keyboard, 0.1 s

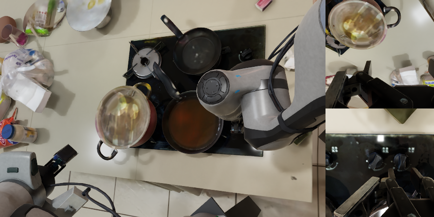R -109 859 166, 3 100 2, -7 3 -100, 32. L -528 561 17, -31 88 37, -75 1 -66, 88. Camera 963, -39 90 22, 92 40 0

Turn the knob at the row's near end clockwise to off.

R> f8
